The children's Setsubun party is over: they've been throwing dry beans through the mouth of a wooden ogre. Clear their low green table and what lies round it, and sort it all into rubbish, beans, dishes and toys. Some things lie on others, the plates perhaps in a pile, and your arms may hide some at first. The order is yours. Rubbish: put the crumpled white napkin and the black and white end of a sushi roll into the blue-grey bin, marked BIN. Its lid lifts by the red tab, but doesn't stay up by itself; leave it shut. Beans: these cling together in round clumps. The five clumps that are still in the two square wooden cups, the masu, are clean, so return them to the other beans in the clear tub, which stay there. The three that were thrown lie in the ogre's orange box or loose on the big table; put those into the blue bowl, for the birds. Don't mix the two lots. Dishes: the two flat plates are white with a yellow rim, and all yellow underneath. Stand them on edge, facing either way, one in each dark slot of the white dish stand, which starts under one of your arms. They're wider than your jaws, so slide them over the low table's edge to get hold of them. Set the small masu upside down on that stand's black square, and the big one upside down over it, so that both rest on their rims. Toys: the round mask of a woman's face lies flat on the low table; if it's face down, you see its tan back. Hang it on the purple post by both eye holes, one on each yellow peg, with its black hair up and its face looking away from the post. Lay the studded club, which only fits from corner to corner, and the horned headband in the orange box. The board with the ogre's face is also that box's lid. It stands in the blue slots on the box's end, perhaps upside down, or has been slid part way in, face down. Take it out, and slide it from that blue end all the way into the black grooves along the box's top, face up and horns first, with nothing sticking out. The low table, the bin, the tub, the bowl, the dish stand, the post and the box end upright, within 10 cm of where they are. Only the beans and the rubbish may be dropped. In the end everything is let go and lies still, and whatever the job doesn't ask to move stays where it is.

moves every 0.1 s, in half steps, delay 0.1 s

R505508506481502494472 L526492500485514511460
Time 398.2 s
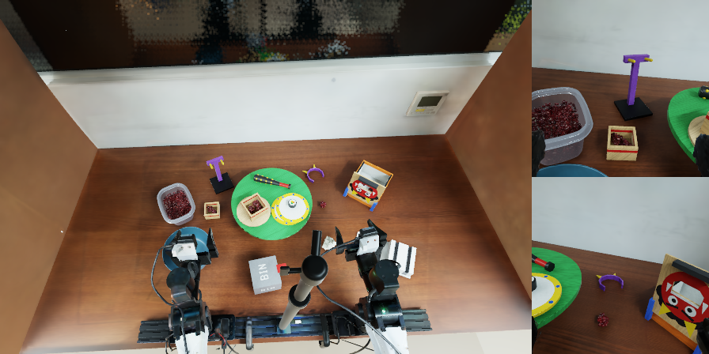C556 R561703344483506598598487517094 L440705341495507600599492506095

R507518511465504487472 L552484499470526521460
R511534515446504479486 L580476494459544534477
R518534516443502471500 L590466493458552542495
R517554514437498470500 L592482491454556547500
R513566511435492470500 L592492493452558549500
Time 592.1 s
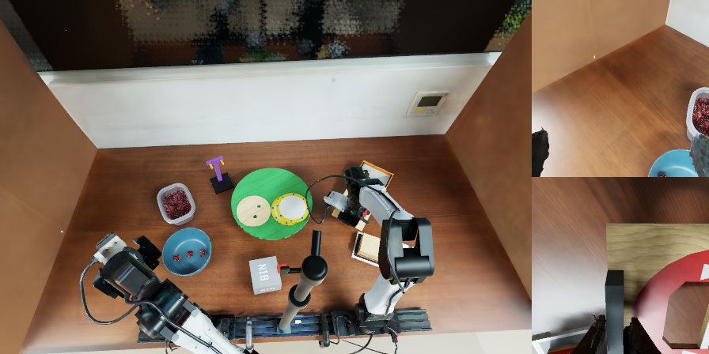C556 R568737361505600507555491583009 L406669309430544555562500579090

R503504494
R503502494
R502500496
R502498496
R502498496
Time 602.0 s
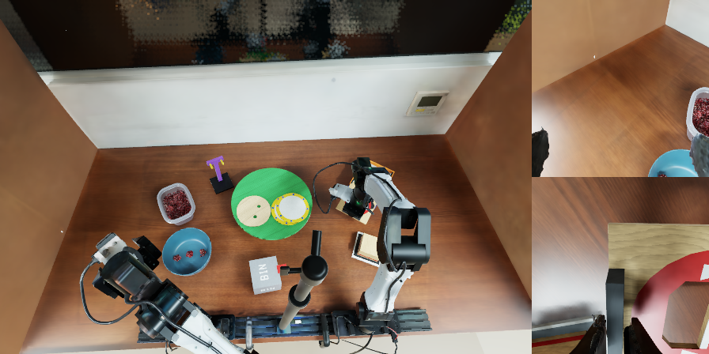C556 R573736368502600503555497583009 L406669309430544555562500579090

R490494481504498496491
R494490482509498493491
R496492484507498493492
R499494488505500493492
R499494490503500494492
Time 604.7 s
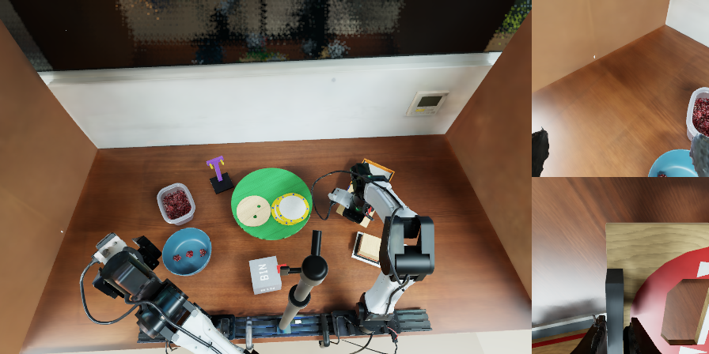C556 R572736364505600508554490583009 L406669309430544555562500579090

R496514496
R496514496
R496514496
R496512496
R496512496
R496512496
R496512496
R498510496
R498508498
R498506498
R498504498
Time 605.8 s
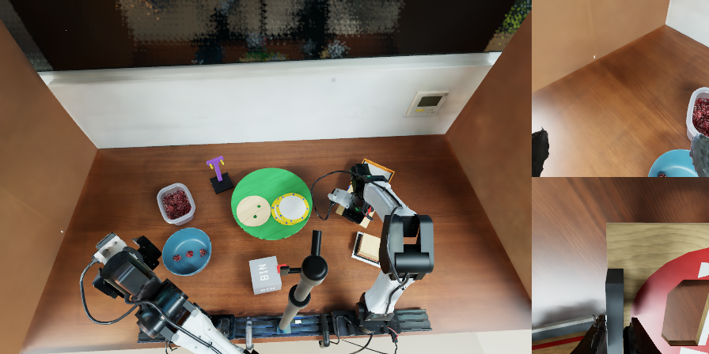C556 R572737364505600507554491584009 L406669309430544555562500579090

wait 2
R498502504
R501504510
R504502516
R504496520
R504490524502500502509
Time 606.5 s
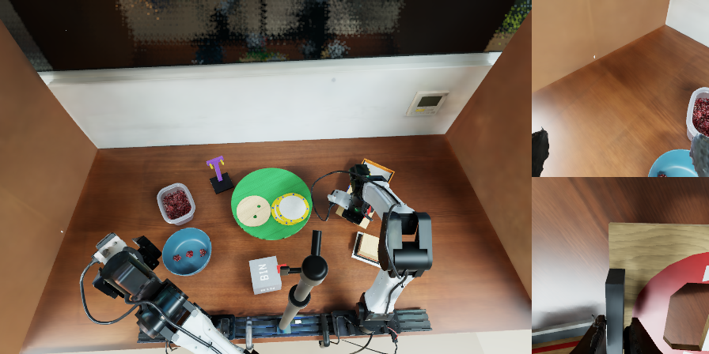C556 R572739364505600505553493584010 L406669309430544555562500579090

R506486524
R508484525
R511480529
R511476529504502504500
R511476529502502504500
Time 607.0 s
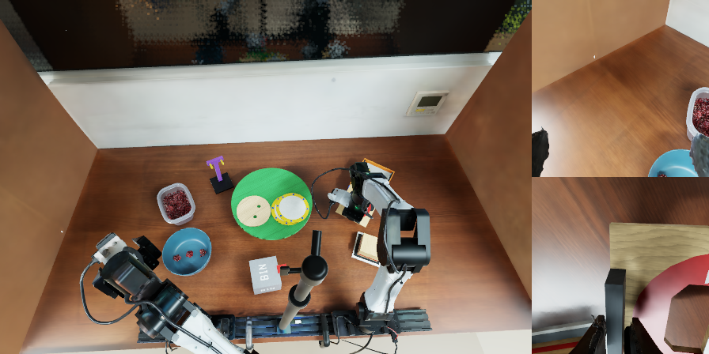C556 R573739366505600503553495585010 L406669309430544555562500579090

R508474521500502504500
R507474515501500506500
R507478513
R506480516
R506482516
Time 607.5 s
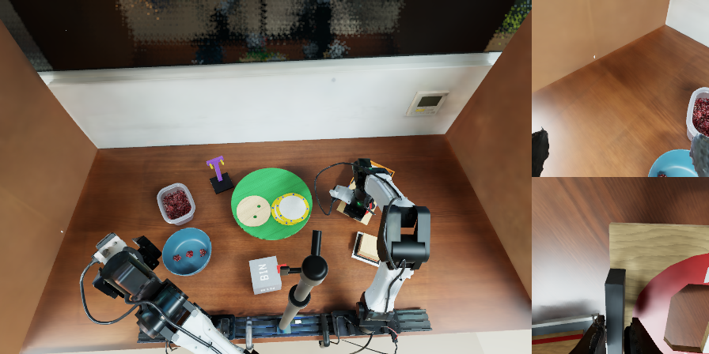C556 R574737367502600501553498585010 L406669309430544555562500579090

R506482516
R506484516
R506484516
R503486514
R501490508
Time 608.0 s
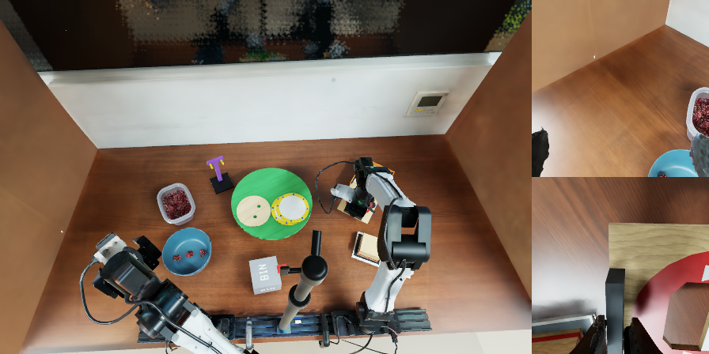C556 R574736368502600502553497585010 L406669309430544555562500579090

R500494504
hold
hold
hold
R497498490500500498490
R492496483
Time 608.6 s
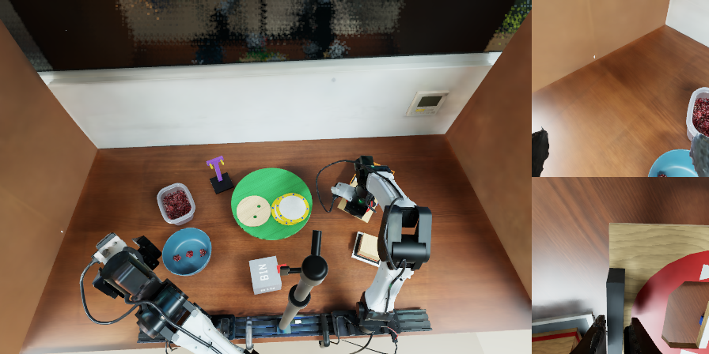C556 R574735369501600503553497585009 L406669309430544555562500579090

R493494485504500498491
R493492489510502495491
R495494486508502495492
R497494488504502496492
R497494488
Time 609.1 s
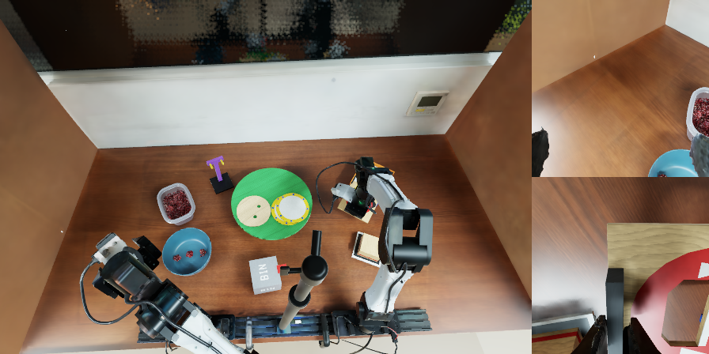C556 R574735368502600505553495584009 L406669309430544555562500579090

R495492490
R497492490
R497492490
R497494490
R500494496
R500494500
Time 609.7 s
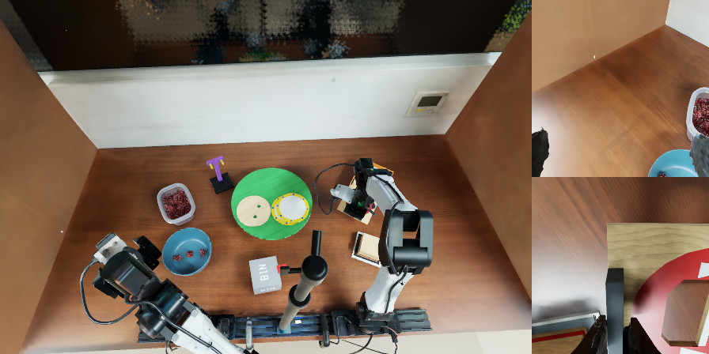C556 R573735367502600504554495584009 L406669309430544555562500579090

R502496502
R502498502
hold
hold
hold
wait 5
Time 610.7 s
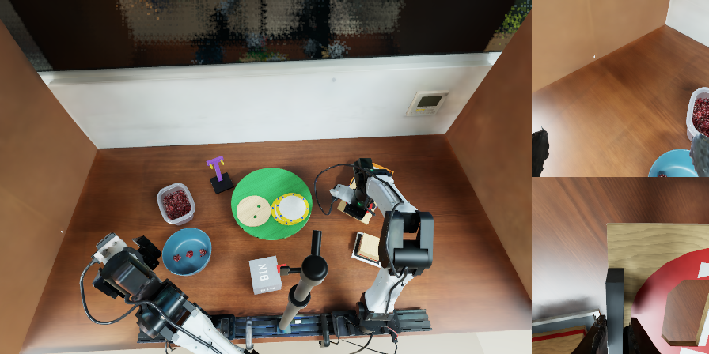C556 R573734367503600505554494584008 L406669309430544555562500579090

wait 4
R503500508498500502509
R503502514494500503500
R503500514492500505500
R501502514489500507500
R504506518491498509500
R508508521493498509500
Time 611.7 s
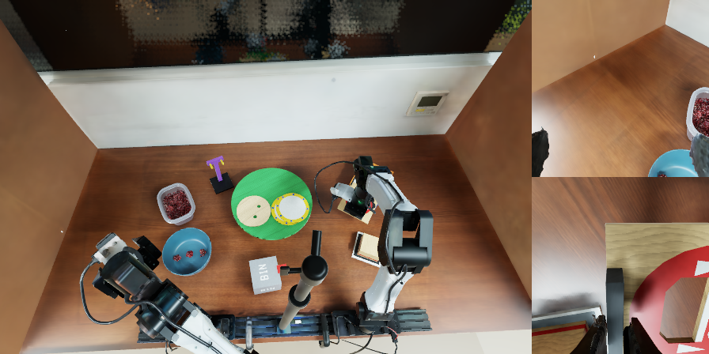C556 R574733368503600503554496584009 L406669309430544555562500579090

R510510523493498507500
R510512525493498507500
R512510523495496507500
R512510521495496507500
R507510513495496507500
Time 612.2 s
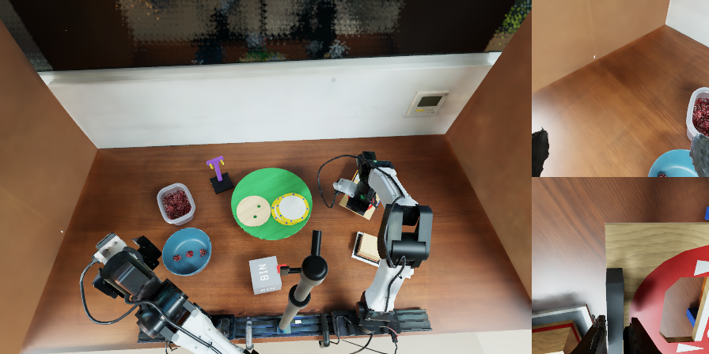C556 R576732371502600502555497584009 L406669309430544555562500579090

R505512512495496507500
R501512508494496505500
R501512508494496505500
R501512508494498505500
R501512508494498505500
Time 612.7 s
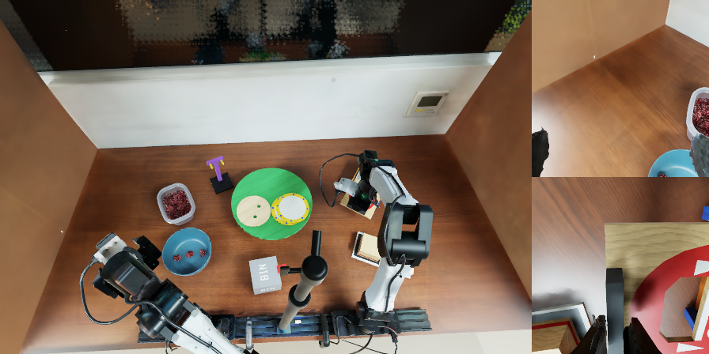C556 R577732372501600501554498584009 L406669309430544555562500579090

R501512506496498504500
R498510500496498504500
R496506498
R496506498
R494504499
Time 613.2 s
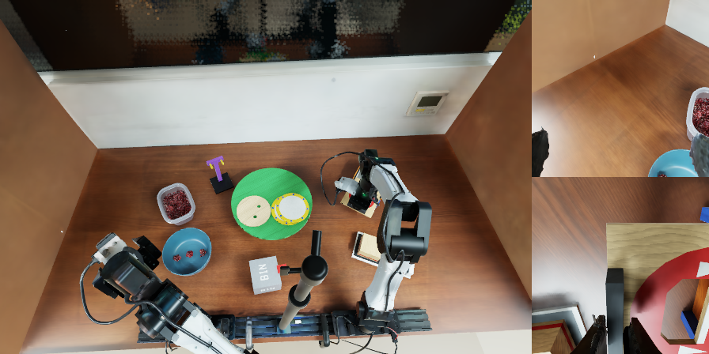C556 R577733373501600500554499584009 L406669309430544555562500579090

R496502498
R496502498
R496502498
R496502500
R496500498
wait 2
R498500500500500502540
R498500500500500502540
R502500500500500498533
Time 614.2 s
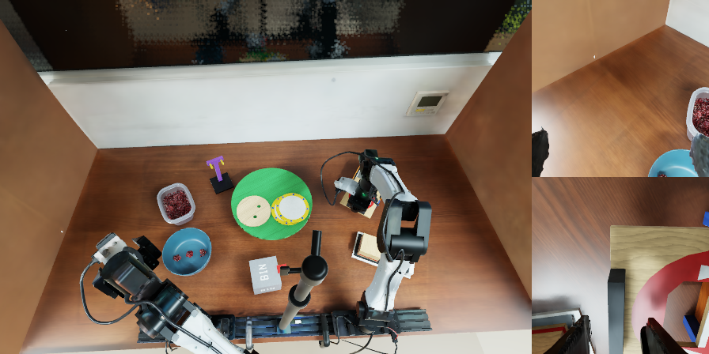C556 R576734373498600500553501584039 L406669309430544555562500579090

R504500500500500496513
R506500499500500496506
R506500499
R506500499
R506500499
R515500509502500496500
R522500518503500494500
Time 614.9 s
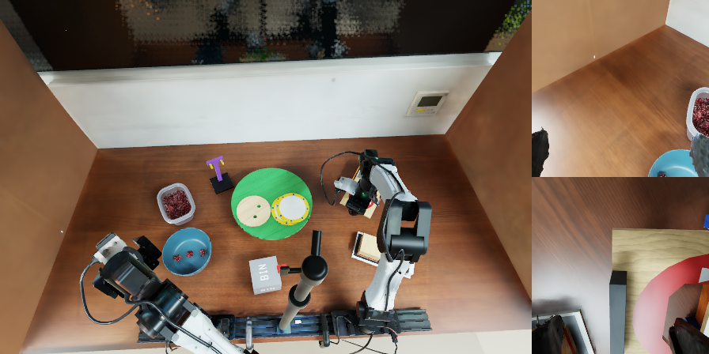C556 R576734373498600500553501585061 L406669309430544555562500579090

R524498518505498493500
R525496512503498494500
R521496506503498494500
R513496507
R509498505
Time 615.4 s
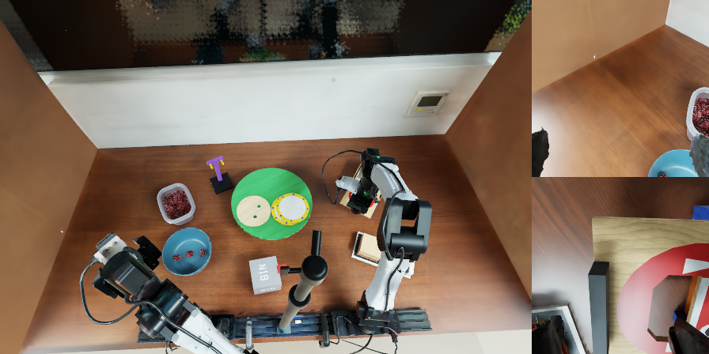C556 R579734375501600501552499585061 L406669309430544555562500579090

R509498505
R507498505
R507498505
R504498504
R504498502
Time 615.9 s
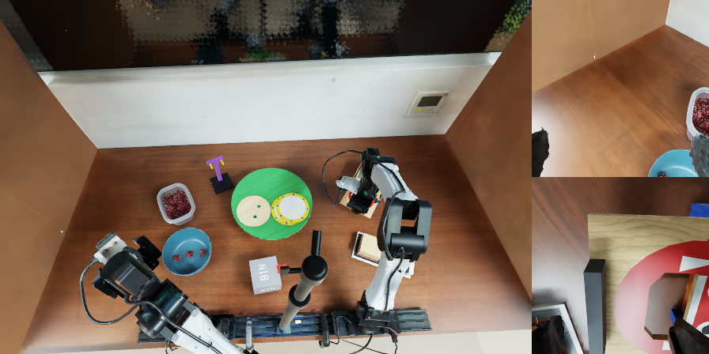C556 R580734375502600501552498585061 L406669309430544555562500579090

hold
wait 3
R499514494496500502500
R499532488492500503500
R500532496496500500500
R500532502496500500500
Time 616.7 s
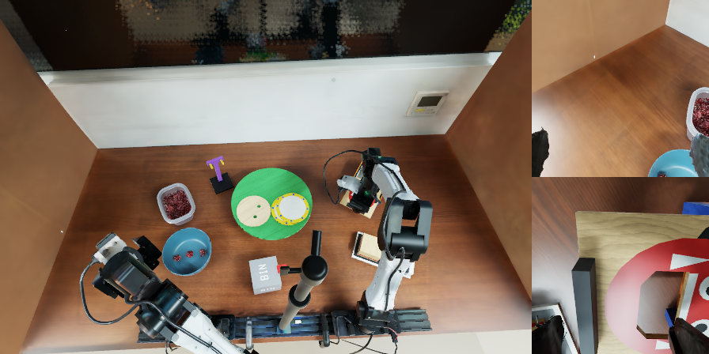C556 R581734376503600503552496585061 L406669309430544555562500579090

R505526508496500500500
R509520513
R512506521500500500500
R514492525
R514490525
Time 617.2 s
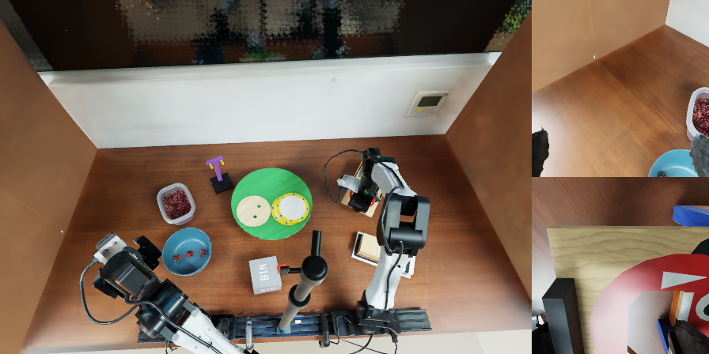C556 R582737379503600503552496585061 L406669309430544555562500579090

R514496523
R514504521
R514506519
R516506521
R516506523
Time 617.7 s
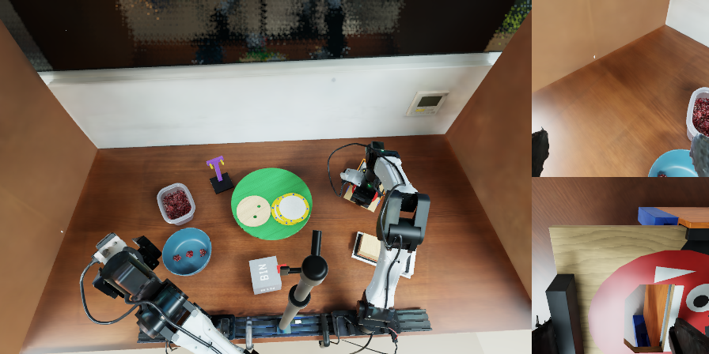C556 R585735385503600505552495585061 L406669309430544555562500579090

R514504519
R511504513494498503500
R507504505494498503500
R504506502
R500506498
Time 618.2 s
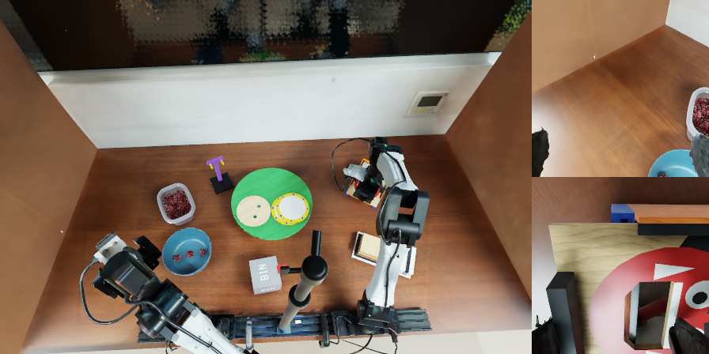C556 R588735389503600504552495585061 L406669309430544555562500579090

R500506496
R498506496
R498508496
R498508498
R498504498
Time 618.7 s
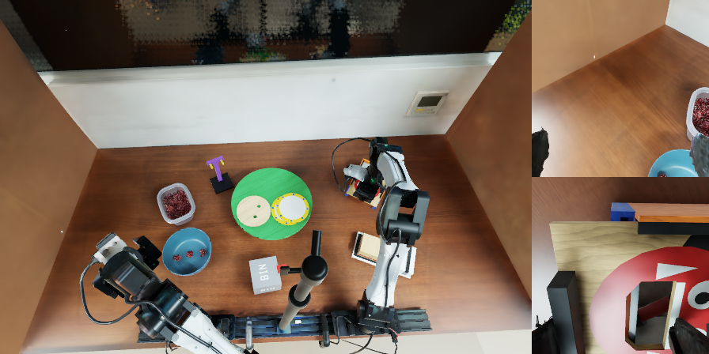C556 R588735389503600503552496586061 L406669309430544555562500579090

hold
hold
hold
R503502514502502500500
R507504527
R513504533
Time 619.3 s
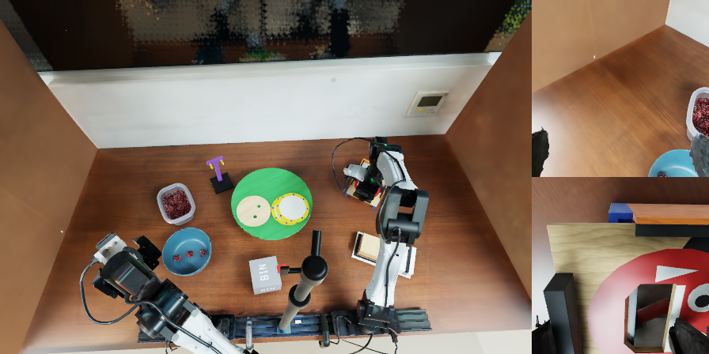C556 R589736390503600503552496586061 L406669309430544555562500579090

R517506531500504500500
R521504528
R521504528
R518502522
R516500517498500500500
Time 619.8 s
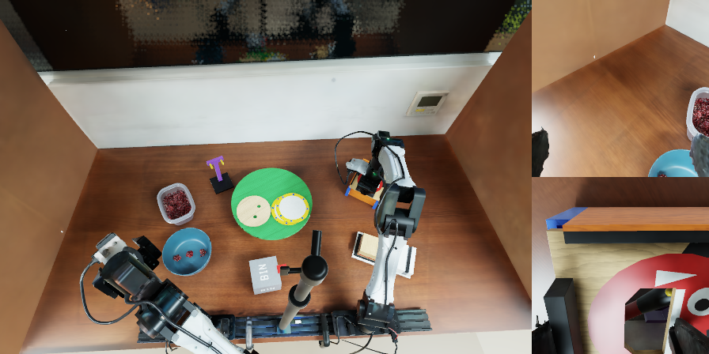C556 R592736396503600503553496585061 L406669309430544555562500579090

R509500509
R505502506
hold
hold
hold
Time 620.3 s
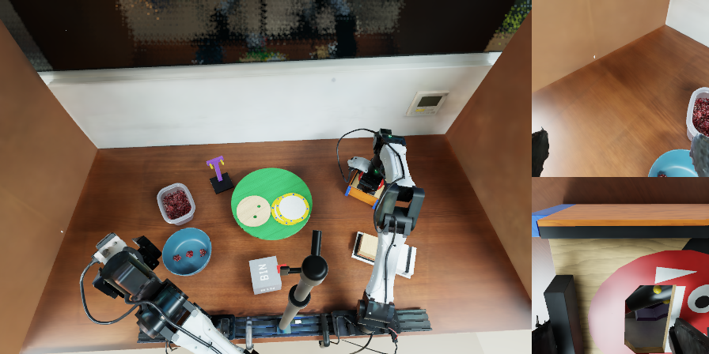C556 R593736398503600502553497585061 L406669309430544555562500579090

R498480502504500500500 L525520528495520490500
R498460504508500499500 L552540557488540481500
R499436506510502501500 L582566585477560472500
R499416506512506503500 L595582593471568469500
R485416489512526521500 L603584593467568473500
R473428468510548539500 L607586588463566475500
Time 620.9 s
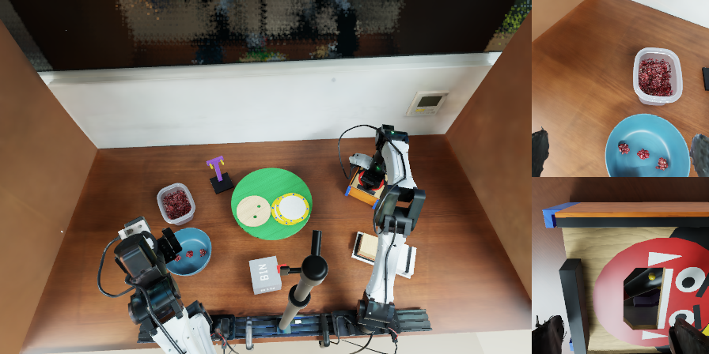C556 R593730398502600503554497584061 L420678324461559571587497550090

R451436454509566555500 L616578583462564480500
R433440448508574566500 L622572581462562484500
R413450450505578572500 L630562578467560489500
R401460447501578578500 L634550578471560491500
R394474438494578581500 L638536577475556492500
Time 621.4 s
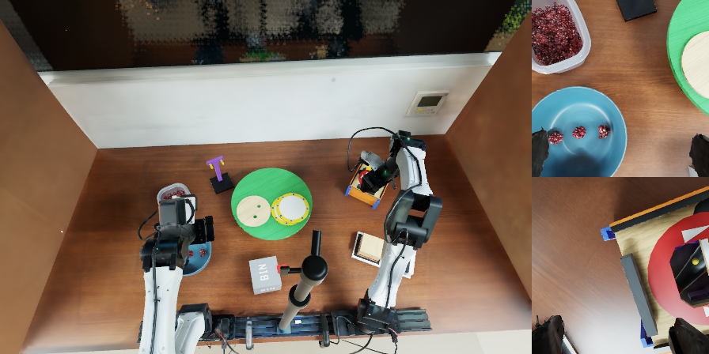C556 R586723388472595511580517557061 L446696342501582557600495505090

R389478428486576586500 L644528577477554492500
R386482417480572588500 L648526578481550494500
R385484407477568591500 L648530578482546496500
R386482398475564595500 L648536576484542498500
R391476392471558599500 L646540576484538498500
